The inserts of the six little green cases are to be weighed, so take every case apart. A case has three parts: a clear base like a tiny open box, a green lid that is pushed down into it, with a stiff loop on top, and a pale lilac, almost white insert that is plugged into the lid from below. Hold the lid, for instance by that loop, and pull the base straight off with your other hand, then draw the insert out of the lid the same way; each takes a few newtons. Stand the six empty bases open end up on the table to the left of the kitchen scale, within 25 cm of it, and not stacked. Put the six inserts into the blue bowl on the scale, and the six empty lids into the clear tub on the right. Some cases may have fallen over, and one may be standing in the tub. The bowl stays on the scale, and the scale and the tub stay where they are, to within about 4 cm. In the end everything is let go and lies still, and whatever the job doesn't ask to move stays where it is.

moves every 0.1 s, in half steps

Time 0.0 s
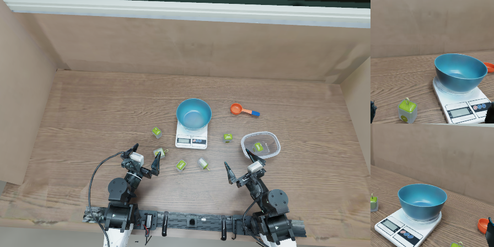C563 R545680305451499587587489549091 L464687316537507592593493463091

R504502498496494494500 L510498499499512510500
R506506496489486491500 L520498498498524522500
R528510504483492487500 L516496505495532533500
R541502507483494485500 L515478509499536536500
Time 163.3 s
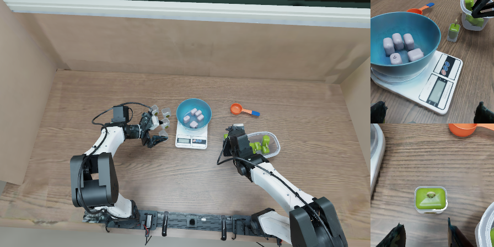C563 R549709334497573568600500505032 L475700339587543522528492404074

R508508495 L475478488548528472500
R508508495 L486474501542520473505
R508510495 L492482501526514474505
R507508493 L490494501514510475500
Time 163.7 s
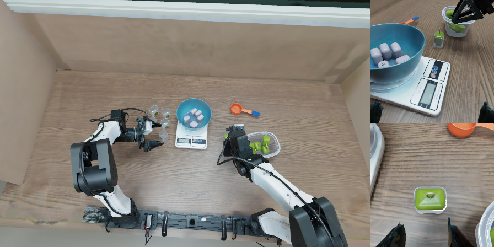C563 R549709334497573569600501504032 L474701336594532514516494402079

R506506496 L494494504517506483500
R506504498 L499490508523502488500
L502488506519500490500
L506490500511500491500
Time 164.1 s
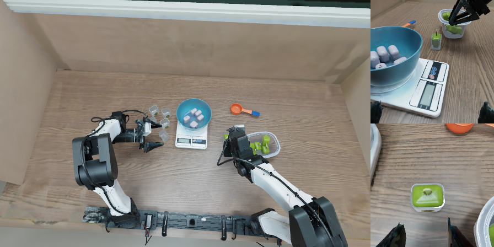C563 R549710333498573568600500503032 L474702336595529513514498401079

L509494493505500490500
L511496491503500490500
L511494491501500490500
L509490493501500490500
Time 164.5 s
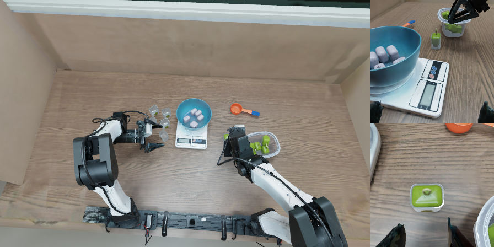C563 R550710333498573568600500503032 L475703336595529512513500401079

L505488494501498490500
L504486494501498490500
L504486494499498490500
L504484496501498490500
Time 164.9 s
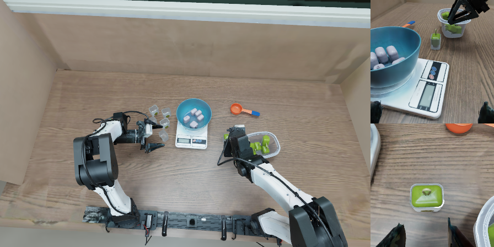C563 R550710333498573568600500503032 L475703336595528513513500401079

L504486496501498492500
L502488498
L500490500
L500492502
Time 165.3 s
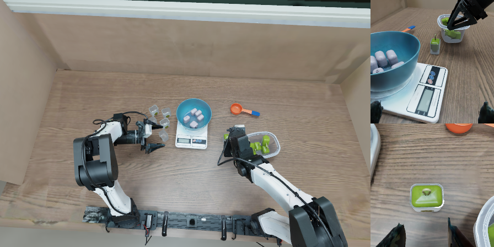C563 R550710333498573568600500503032 L475702335596525513514499401079

hold
hold
hold
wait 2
R499500512
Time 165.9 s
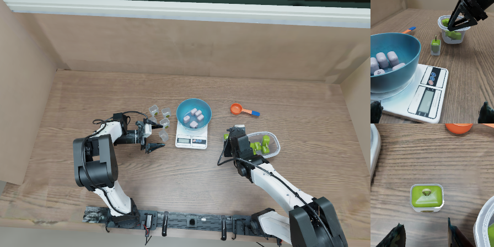C563 R550710333498573569600501502032 L475701336596525513514500401079

R496502522
R495506543
R493508559
R489510561500498500500
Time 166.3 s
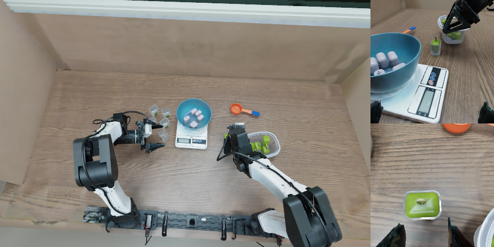C563 R551713338500574568600500501032 L475701336596525513514500401079

R486514555
R489530533498496500500
R492538521
R489524519
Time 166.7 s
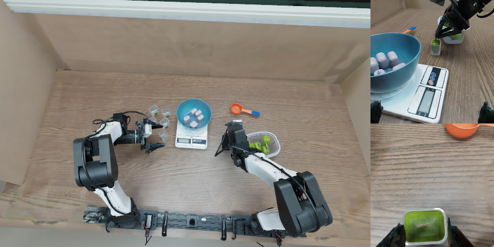C563 R550717343499573568600500501032 L475701336596525513514500401079

R489518515500496500500
R491514511
R493510509
R494512504496496498495
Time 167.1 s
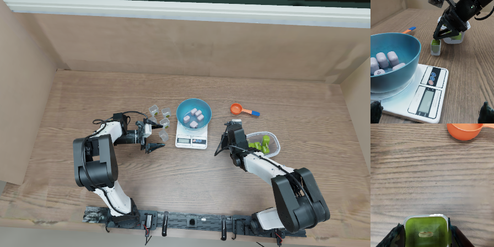C563 R549718344499572569600500501032 L475701336596525513514500401079

R494510504496496500495
R494510504496496500493
R494510504496498500495
R494506504498498500494
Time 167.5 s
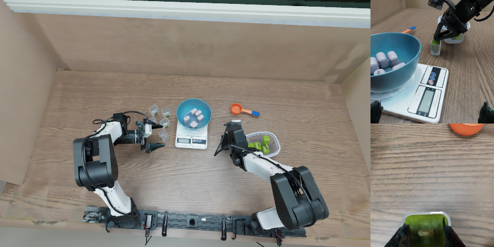C563 R549719344499573568600500502024 L475701336596525513514500401080

R495498506
R495494508502498500494
R495492508
R496494506502500500481
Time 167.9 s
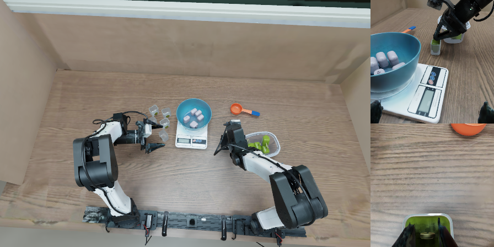C563 R549719344498573568600500502014 L475701336596525513514500401080

R498496504502500500483
R498498502500500500492
R498498500500500500492
R498498500500500500492
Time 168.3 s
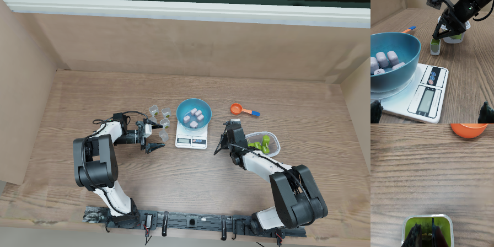C563 R549719345498573568600500502009 L475701336596525513514500401080

R496470506504500502492
R495442514510500503492
R489414513512496503492
R480394506512492505492
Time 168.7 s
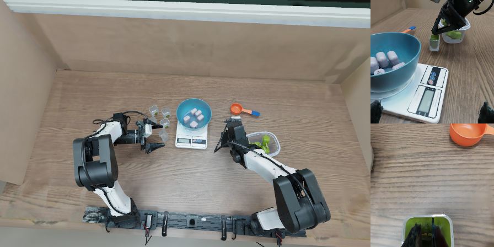C563 R549713346498573568600500503009 L475701336596525513514500401080

R465396495512476503492
R449406486510462503492
R436418475508450501492
R429422468506444502492
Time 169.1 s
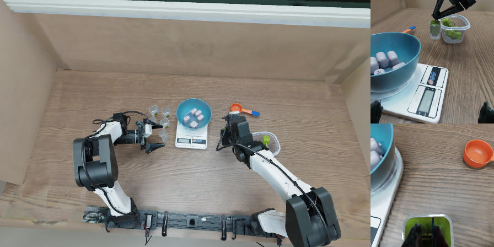C563 R543700343486571569598501519009 L475701336596525513514500401080

R425422464508442501492
R423420462508440501492
R423424462508438501492
R423424462508438501492
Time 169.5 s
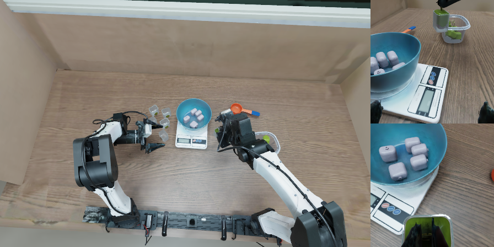C563 R534691338468572562589500545009 L475701336596525513514500401080

R421442464506438502492
R417456467504436500492
R417470471502438500492
R416482475500438500492
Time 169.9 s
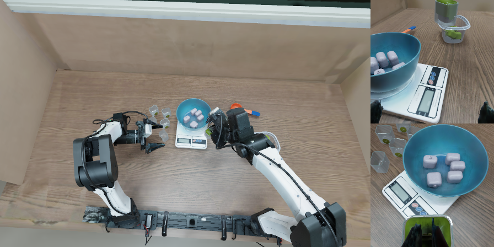C563 R523684335452572551573500569009 L475701336596525513514500401080

R416492477500440500492
R414494479502440502492
R412500481502440504492
R413504485502440504492
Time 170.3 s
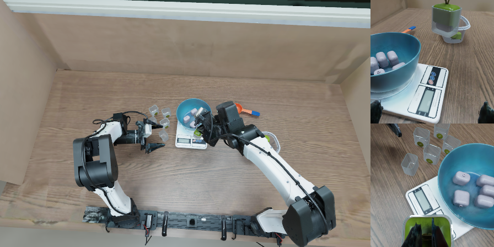C563 R511684334440572535551500586009 L475701336596525513514500401080

R411512489502442502492
R411516491502442502492
R415516491502444504492
R423514490502450504492
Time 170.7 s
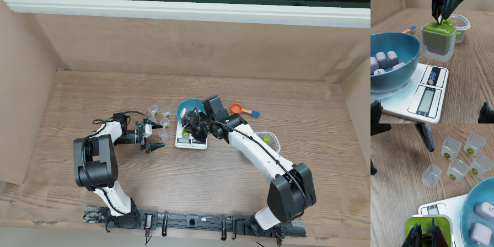C563 R498688336434573518526500597009 L475701336596525513514500401080

R437508489502458506492
R447504488500464506492
R455504488498470504492
R459504489498474504492
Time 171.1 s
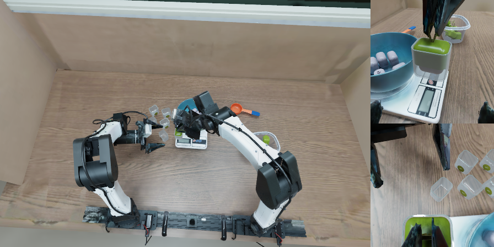C563 R491690337432573508511499599009 L475701336596525513514500401080

R465504489498478504492
R469504488498480504492
R475502486498484504492
R481508486496486502492
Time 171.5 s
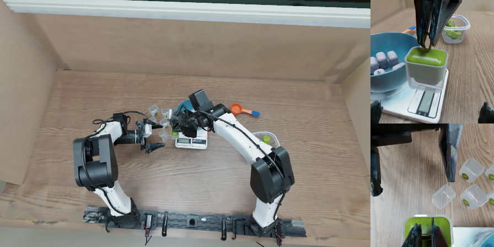C563 R488691337431572503504499600009 L475701336596525513514500401080

R485512483492488501492
R487516485490488501492
R487512485492490501492
R489506485494490502492
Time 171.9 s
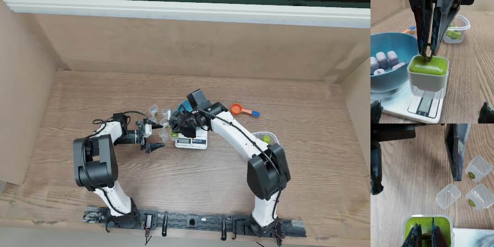C563 R487693337432574499501501600009 L475701336596525513514500401080

R489500485496492504492
R489498487496494504492
R491498487496494504492
R491498487496494504492
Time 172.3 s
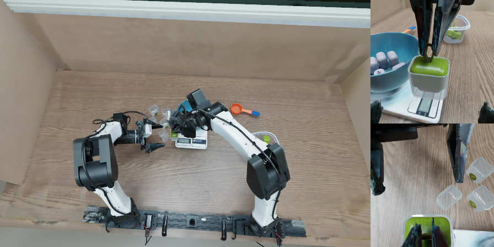C563 R487693336432573498499502600009 L475701336596525513514500401080

R491500489496496502492
R495500490
R498502494
hold
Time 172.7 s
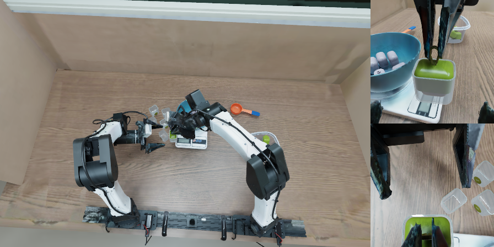C563 R486693335431572496497503600009 L475701336596525513514500401080

hold
hold
L518506495494504504500
L535514489487508509500
L552514494489512511500
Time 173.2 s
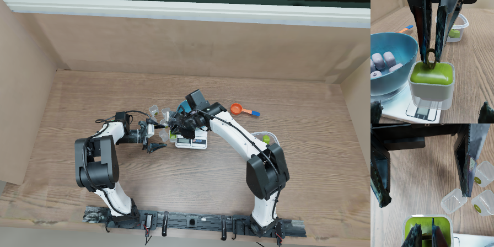C563 R486693335431572496497503600009 L479702335596527510511501401080

L556512503493514513500
L545516504491510511500
L531518506491506509500
L515514509492502505460
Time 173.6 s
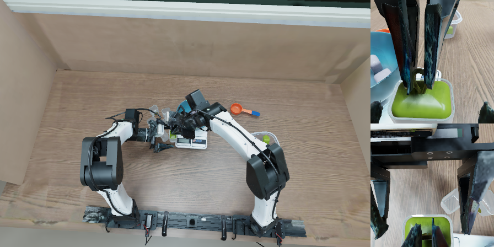C563 R486693335431572496497503600009 L486704335595532504504499400069

L507510507494500502460
L503508508496500502460
R502500506 L502508506494502500460
R502500506 L502508506496502500460
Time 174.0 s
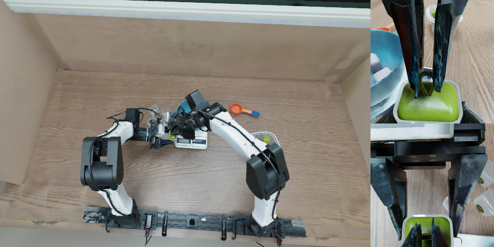C563 R486693334431573495497504600009 L486704335594533504505498400044

R502500506 L503508508498502500460
R498476504506500505492 L502524502494500504490
R494452504511498511492 L500538494489500507490
R492440503511498513492 L495546490487500511490
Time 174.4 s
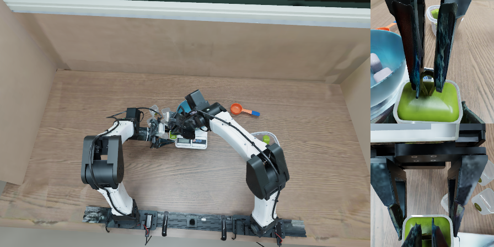C563 R486693335432573496497503600009 L486705336595532503504498400044

R490426501509496515492 L495552486485500513490
R490408501511496515492 L487556489493500515490
R488388501511496517492 L481562489497502514490
R490380499511496517492 L468558497495498514490
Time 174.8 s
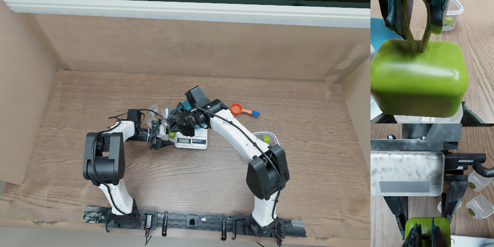C563 R485686336430571497497501600009 L486710335593536501504495400044

R497392492507498511492 L462536505498498506490
R501422492505498508492 L457514510498490502490
R502444494505498508492 L457502510502486500490
R507474489500506506492 L449496514502480500490
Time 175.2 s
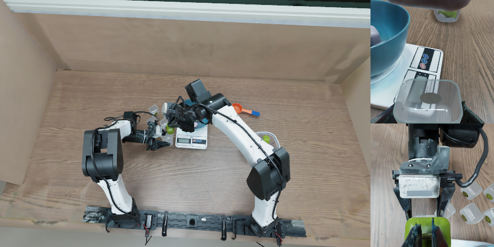C563 R484678336428570498496499600009 L480713336593537505508492401044

R513494483494512504492 L437494521500472498490
R518506478488524505492 L428492526498466496490
R522516474482536505492 L424490526492462495490
R526518478478546504492 L426496524487460493490
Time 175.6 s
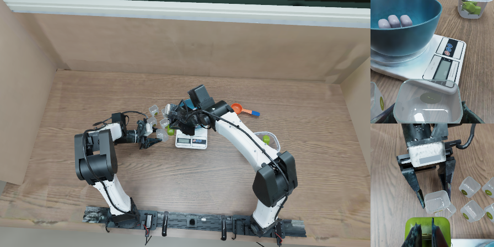C563 R485681335426567505508502600009 L469714342590537521525495403045

R530518479474550500492 L428506522483458489490
R531518483474554502492 L441530513481460489490
R529518488476556502492 L454550504481462487490
R531522487476558504492 L467568495483468487490
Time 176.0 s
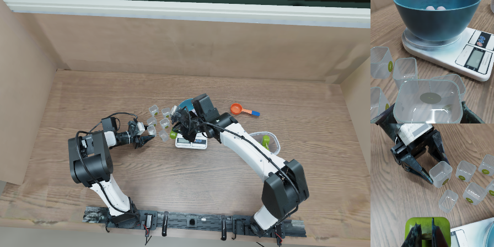C563 R488684334427566517532511594009 L459719348585535540543501410045

R531522487478560506492 L471586490481470487490
R533522489478562506492 L479582486481478489490
R535522489478562506492 L485568483481484491490
R536522493481562508492 L489548487485488493490
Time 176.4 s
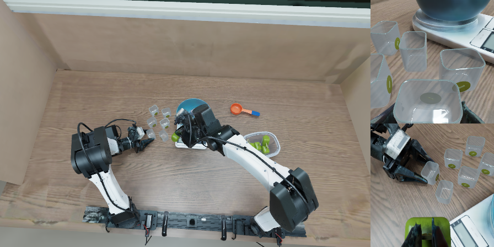C563 R491688332431565531555521581009 L457729349582533547551499414045

R536522493483562507492 L491538489490492497490
R536526493483564507492 L493528487488492497529
R538528493483564507492 L493524487488494497529
R540532495482564505492 L479498492500496504523
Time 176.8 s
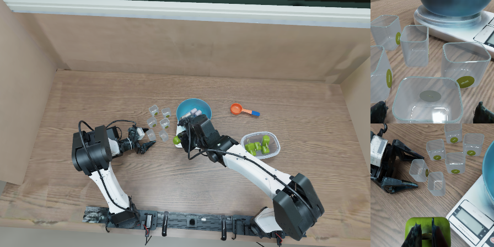C563 R493692331439566543574529560009 L457731348582533548552497414072

R540534497482564505492 L466468499517500509500
R534522497487560507492 L450440500525502510500
R528510500491556509492 L442412505531502512500
R524500502495544508492 L458398501524506504500
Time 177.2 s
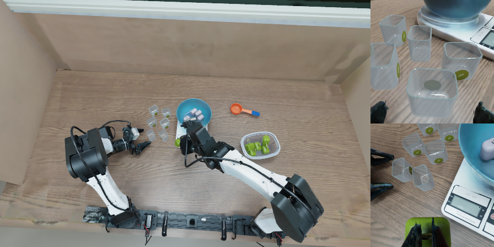C563 R495697330449569552586535537009 L451726346581534548552495415072

R524496502498534506492 L477398494516508499500
R524498500500524504492 L513426481512510495500
R520496498502516502492 L538452471512510495500
R518496497502510500492 L559470457503512492500
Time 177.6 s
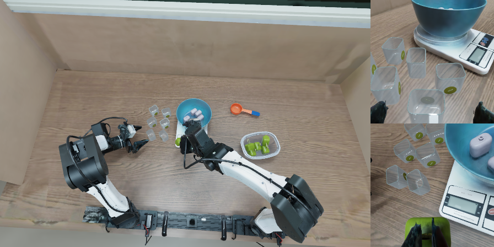C563 R496697331453569555588538528009 L453716343584532545548496413072

R516494495504508500492 L578482444493514489500
R514494495504506500492 L580480445493512487495
R512496497 L580478447491510487495
R508498499 L580476445487510485493
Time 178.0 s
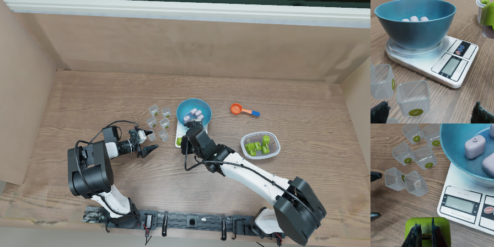C563 R497696330454568558589538526009 L466714337588529538541498409067

R504502498 L580478445485510485500
L578480446487510487495
L578484446485510489500
L575496454481508491500
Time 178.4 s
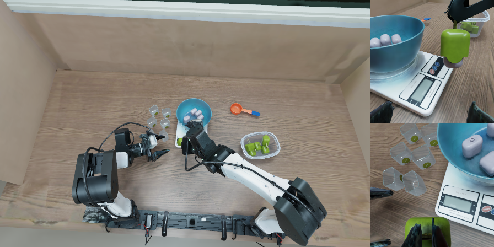C563 R498696330455568558589537526009 L480711330592524531532499405061

L565506465479504494500
L546514474478498498500
L535520485478496500500
L530524494482494501500
